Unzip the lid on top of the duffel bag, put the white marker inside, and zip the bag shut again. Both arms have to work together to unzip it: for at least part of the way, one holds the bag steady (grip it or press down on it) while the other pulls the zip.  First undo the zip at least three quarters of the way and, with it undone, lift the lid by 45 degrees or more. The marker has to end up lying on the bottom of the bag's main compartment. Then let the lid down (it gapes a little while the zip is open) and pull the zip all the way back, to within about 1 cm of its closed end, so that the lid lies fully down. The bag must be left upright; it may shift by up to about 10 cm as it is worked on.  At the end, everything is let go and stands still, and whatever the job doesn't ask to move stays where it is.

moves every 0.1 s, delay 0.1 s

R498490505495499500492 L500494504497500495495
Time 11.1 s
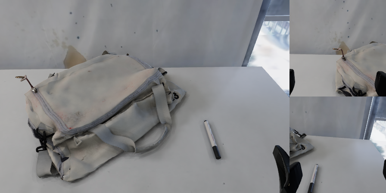C539 R567569301500509600599487501099 L416562299493502600600506507099

R495481510491498499492 L500488509493499490495
R492472520488496499484 L500483514491499487491
R489469526486495498487 L500481517491498485493
R489472528486495498493 L500483517491498485500
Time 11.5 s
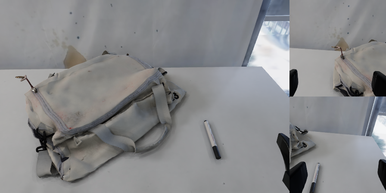C539 R566564303499517599599487504086 L416560301493508599600501507091

R488477532487494499488 L500485519491498485493
R487482535487493499488 L500487520491497485493
R486484538487493499494 L500488522492497485500
R489489527491494500500 L499491516494497489500
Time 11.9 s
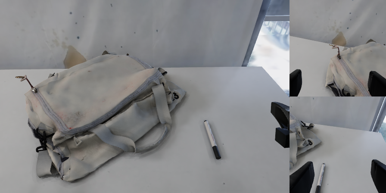C539 R562556313493532594598486512069 L417555307493520598599487509081

R490492529492494500490 L499492518494497489494
R489494533492494500490 L499493521493496488494
R487494540491493500494 L499492526492496487500
R491495529493495500500 L500493519494496490500
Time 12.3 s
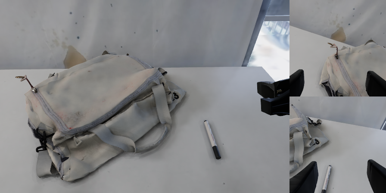C539 R557552325486544589597488521059 L416553313494530595596475514076

R490498530494495500490 L499495520494496491493
R488502534493494501491 L500497524493496490493
R486501540493493501495 L500498529492496489500
R489502530494494501500 L500498522494497491500
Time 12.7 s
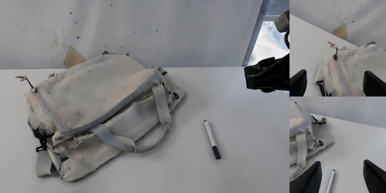C539 R554552336481551584596490528050 L416552320493538592591465522069

R489506529494494501491 L500500523494497491493
R487507532495494501491 L500502527493496490493
R486509539494493501495 L500503532492495488500
R489507528495495501500 L500501524494496490500
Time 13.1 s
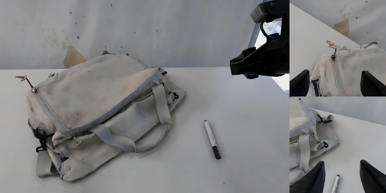C539 R550555347475557579594494535041 L416552328494546589587459528062

R488509528496494502491 L499504524494495491493
R486512531495493502492 L500508528493495490493
R484515537495492502500 L499508533492493488500
R488511527496494502500 L499506525494495491500
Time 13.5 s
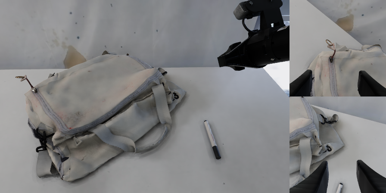C539 R548558356470560574592497540033 L416554335494553585581453535056

R487513526497494502492 L499510525494495492493
R485516528497493502492 L499512528493494491493
R484520533496492503495 L499516534492493489500
R487515524497494502500 L499512525494495491500
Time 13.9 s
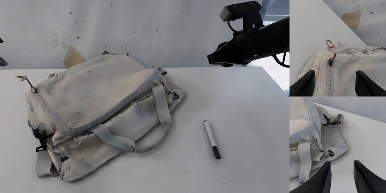C539 R544564367464563569589501546026 L415559346494562579574449545049

R486517523497494502492 L500514524494495492494
R485519525498493503492 L500517527493494491494
R482524530497492504500 L499521532492492489500
R486518521498494503500 L499516523494494492500
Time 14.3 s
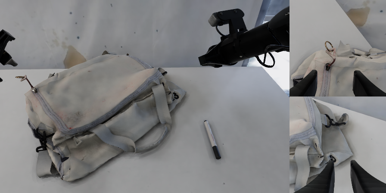C539 R541570374459565565586504551018 L415563353495567574568448552044

R486520520498494503493 L500514518496495493500
R485522522498493503493 L500512516496495494500
R482527526498492504500 L500514518496495493500
R486521518498494503500 L500510514497496495500
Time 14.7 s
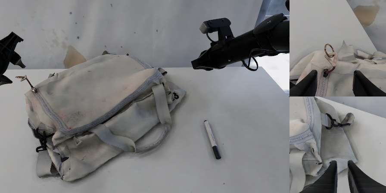C539 R537579383453565559582508556012 L415570360496573569560447560044

R486521515499494503495 L500505508498497497500
R486520515499494503495 L500501504
R486520515500494504500 L500499503
R487519513499494504500 L500499503
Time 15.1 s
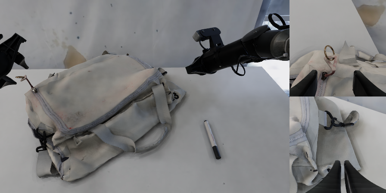C539 R534587389448565556579511560004 L415572362497574567556446563044

R488514509499495503500 L499499503
R490510507500496502496 L499499503
R491508506500496502500 L499500503
R491507505500496502500 L500500503
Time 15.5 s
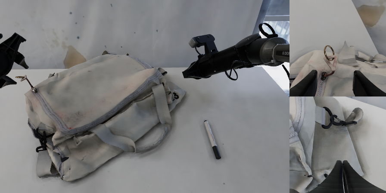C539 R532593392445564553577514562000 L415572362497574567555446563044

R492506504500497502500 L500500503
R492506503500497502500 L500499503
R492505503500497502500 L500499503
R492505503500497502500 L500499503
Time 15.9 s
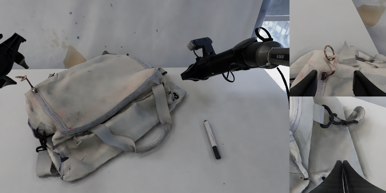C539 R531596394444564552576515564000 L415572362497574567555446563044

R493503502500497502500 L499500502
R494500501 L499499503
R495498500 L499499503
R495497499 L500500502
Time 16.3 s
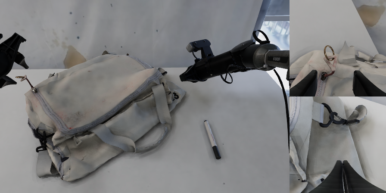C539 R530598395442564551575516565000 L415572362497574567555446563044

R495498499 L500500502
R495498500 L500500502
R496498500 L499500502
R496498499 L499500503
R495498499 L500500502
R495498499 L500499502
R495498499 L500499502
R496498499 L499499502
R496498499 L499499502
R496498500 L500499502
R496499500 L500499502
R497499500 L500499502
R497499500 L500499502
R497499500 L500499502
R497499500 L500499502
R497499499 L499499502
R497499499 L499499502
R497499500
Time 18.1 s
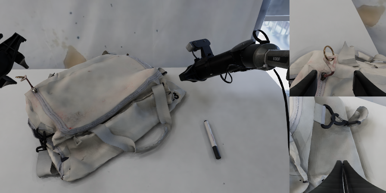C539 R530597395442563551574516565000 L415572362497574567555446563044

R497499500
R497499500
R498500499
R498500499
R498500499
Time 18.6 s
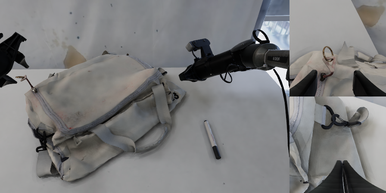C539 R529597395441563551574516565000 L415572363497574567555446563044

R498500499
R498500499
R498500499
R498500499
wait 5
R498507503 L499506504
R495514505 L498511509
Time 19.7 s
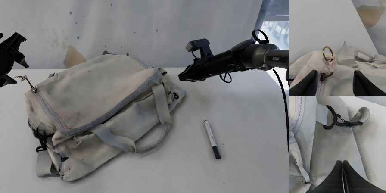C539 R529597394441563551574516566000 L415572363497574567555446563044

R493519507 L496514512
R494518508 L496512513
R496514508 L496509512
R499509508 L497506510
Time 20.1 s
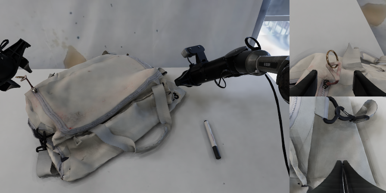C539 R526603395439563548572518567000 L414577365496576565556448564044

R499507508502502499500 L497504509503500499500
R500506508502502499500 L497503508
R500507507 L497503508
R499507507 L497503508
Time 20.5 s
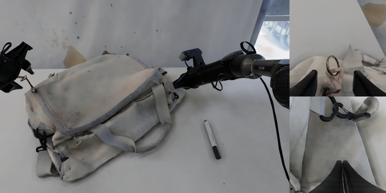C539 R525606396440563549572518567000 L413580367497576565556447564044

R499507507 L497503508
R500504506 L498501506
R501501505 L498499504502500500460
R503499504 L498497503502500500460
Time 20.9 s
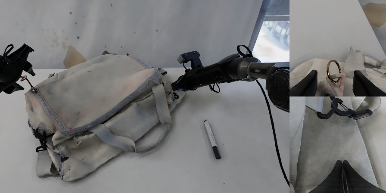C539 R524609397440563549572518567000 L413582369497576565556447564036

R503499504 L499497503502500500472
R503499504 L499497503502500499479
R503499504 L499497503502499499479
R503499504 L499497503502499499479
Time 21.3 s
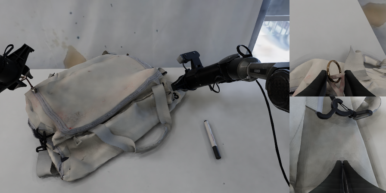C539 R524609397440563549572518567000 L413582369497576565556447563021

R503499504 L498497502
R502499503 L498497502
R502500501 L498497502
R501500501 L499497502
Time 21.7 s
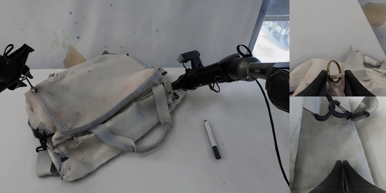C539 R524609398440563550573517566000 L413582369497576565556447563021

L498497502
L498497502
L498497502
L498497502
L498497502
L499497502
L498498502
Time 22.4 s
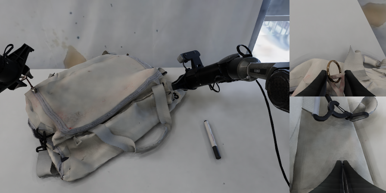C539 R524609398441563550573516566000 L413582369498575566556446563021

L498498502
L499499501
L499499501
L499498501
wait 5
R499507498 L506501493500503503490
R499515497499499500500 L513503484498506505490
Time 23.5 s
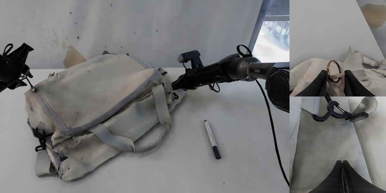C539 R524609398441563550573516566000 L413581369498575566555446563021

R498526491495499500500 L522506475497509506490
R496536484491498500500 L528507470495511507490
R495541479489497500500 L529509469494512507490
R494551474486497499500 L528510470494512507490
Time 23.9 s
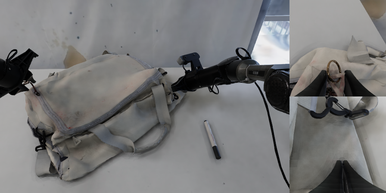C539 R524611398440563550573517566000 L417582363498576566563450559021

R494549475487497499500 L526512470493513507490
R495547475487498500500 L525514470492513507490
R495547475486498500500 L525515469492515508490
R495547475486498500500 L525515468492516509490
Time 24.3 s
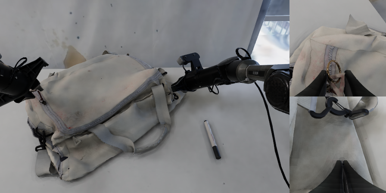C539 R524611398440563550573517566000 L425584357501577563573456552021

R495547475486498500500 L526514469491518509490
R494547476486498500500 L526513469491518509490
R494547476486498500500 L526513469492519509490
R494547475486498500500 L525514468493519509490
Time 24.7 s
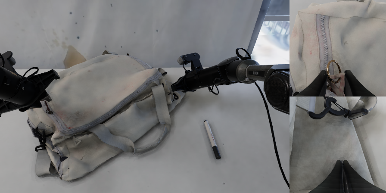C539 R524611398440562550574519564000 L433586350505581558585465540021

R494546475487498500500 L525514468493519509490
R494546475487498500500 L525514469493519509490
R495547475486498500500 L525515469494519509490
R495547476486498500500 L524515469494520509490
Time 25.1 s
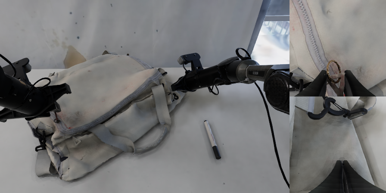C539 R524611398440562550575520564000 L440588343509583555592472526021

R495547475486499500500 L525515471494520509490
R494546475486499500500 L526514474494521509490
R494546475486498500500 L528513482496522509490
R495546475486498500500 L530513489498523510490
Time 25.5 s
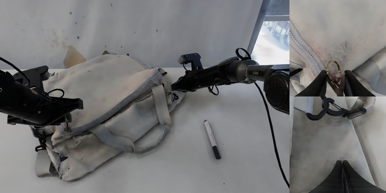C539 R524611398440562550575522562000 L449591337515585550598481504021

R494546475486498500500 L532512498499523510490
R494546475487498500500 L533512506500523510490
R494546475487498500500 L533509515501522510490
R494546475486498500500 L534504521503522509490
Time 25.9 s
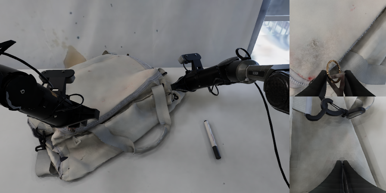C539 R524611398440562550576524561000 L459594338518586547598490480021

R495546475486498500500 L535498526505520508490
R495547475486498500500 L535496527506519508490
R494546475487498499500 L528496520505514505490
R495546475487498499500 L528494521506515505490
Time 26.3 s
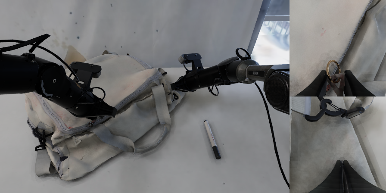C539 R524611398440562551576525560000 L467595346520586547593499462021

R495547475486498500500 L530492525506516506490
R494547475487498500500 L526493521505514505490
R494546475487498500500 L529490521506513504490
R495547475486498499500 L532487524507512503490
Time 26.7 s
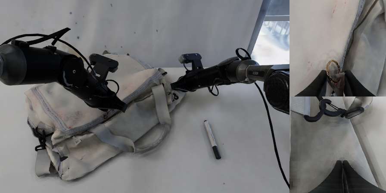C539 R524611398440562551577526559000 L475594356522585548585507448021

R495546475487498499500 L528488520505509502490
R494546475486498500500 L529486521506510502490
R495547475487498499500 L532485524507511502490
R495547475487498499500 L528486520506510502490
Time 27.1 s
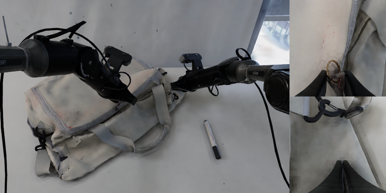C539 R524611398440562551577527558000 L482593364525583550579513440021

R495547475487497499500 L530485520507509501490
R494546475487498499500 L533483522508508500490
R494546475486498499500 L530484518508507499490
R495547475486498500500 L531482520509507498490
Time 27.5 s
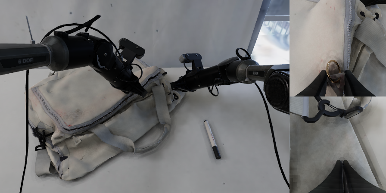C539 R524611398440562551577528557000 L490591372528580553573518435021

R495547475487498500500 L533480524511508498490
R494546475487497499500 L529482520510507498490
R494546475487497499500 L531484521509506497490
R495547475487498499500 L534483524509505496490
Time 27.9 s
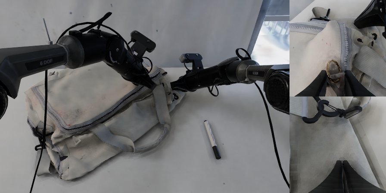C539 R524611399440562551578529556000 L498588380532575558569523432021

R495546475487497499500 L527486517507503497490
R494547475487497499500 L525487518507503496490
R494547475486498500500 L526488522507503496490
R495547475486498500500 L526491526510502494490
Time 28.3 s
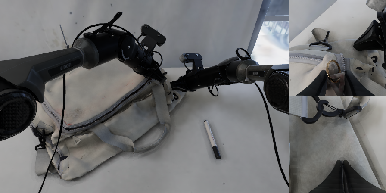C539 R524611399440562551578530555000 L506585388537569563568526432021

R494547475486498500500 L524492526511500491490
R494547475486498500500 L515494524509497489490
R495547475486498500500 L509495524507495487490
R494546475486498499500 L498497520503493487490
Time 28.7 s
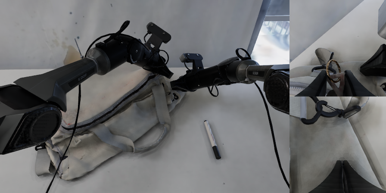C539 R524611399440562551578532554000 L512586397542559570571528435021

R495547475486498499500 L488499518500491488490
R494547475486498500500 L480500516496489489490
R494547475487497499500 L474501516494488491490
R495547475487497499500 L468500520495489493490
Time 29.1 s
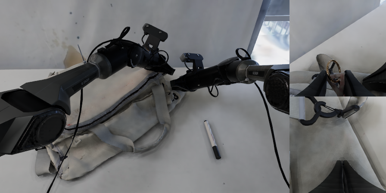C539 R524611399440562551579534552000 L511586401543554573579518441021

R495547475486498499500 L469498520497490493490
R495547475486498500500 L473495521501492493490
R495547475486498500500 L476494521505492492490
R495547475487497499500 L480493522507493491490
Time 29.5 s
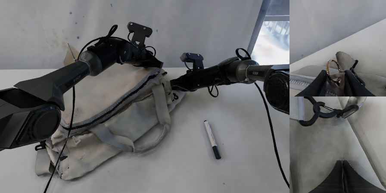C539 R524611399440562551579535550000 L501586408538552576586511450021

R495547475486498499500 L480494522508494491490
R495547475486498499500 L480495522507494492490
R494546475486498500500 L480496521507494493490
R494547475487497499500 L487497514505496495515
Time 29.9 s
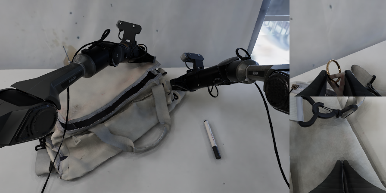C539 R524611399440562551579536549000 L496584415537543583589508456021

R495547475487497499500 L493495507503498498515
R496533482490499500500 L499494502502500501528
R498520489493500500500 L502495499501501501517
R499519490493500500500 L503498499500501502508
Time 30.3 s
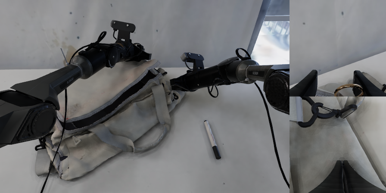C539 R524611399440562551579537548000 L492583419535537586591506460047

R501507494496501500500 L502496492498501502500
R502496498499501500500 L501492486497501502500
R503494499500501499500 L502492485497501501500
R506483495 L502481477497501501508
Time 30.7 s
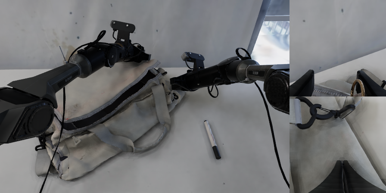C539 R524610399440562551580539546000 L491583417535540585591506460051

R507471492 L503473469496502501508
R507468491 L503472468495502501506
R507471492 L505473471496502500500
R506484493 L506484479497502500500
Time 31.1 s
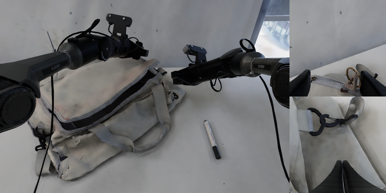C539 R525602398441562552581538545000 L489576410535542584591506459060

R505494494 L506495486497501501500
R504498494 L505501491497501501500
R503499495 L505502492497501501500
R503499496 L505501492
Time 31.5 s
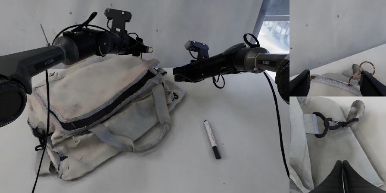C539 R526600397441563551580538545000 L489573407535543583591505459061

R502498497 L505500493
R502498498 L505499493
R502498498 L506499493
R502498498 L506499493
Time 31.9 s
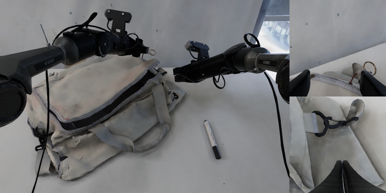C539 R526600397441563551580538545000 L489574407535544583591505459061

R502498498 L505498493
R502498498 L506498493
R502498498 L506498493
R502498498 L506499493
R502498498 L506498493
R502498498 L506498493
R501499499 L506498493
L506498493
L506498493
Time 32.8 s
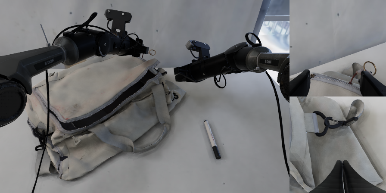C539 R526600396441563551580538545000 L489574407535544583591505459061

L506499493
L504498495
L503499496
L502499496
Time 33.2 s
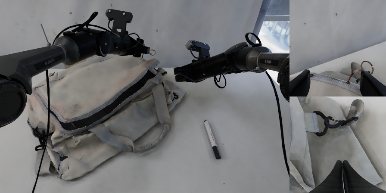C539 R526600396441563551580538545000 L490574407535544582591505458061

L503499496
L503499496
R503499493499501498514 L498497489499501500494
R505498485498502497506 L494496481499501500494
R508497476497504495506 L493491470500501500487
R510495470496506493500 L495486463501502500490
R511495470497507492500 L496483461501502499495
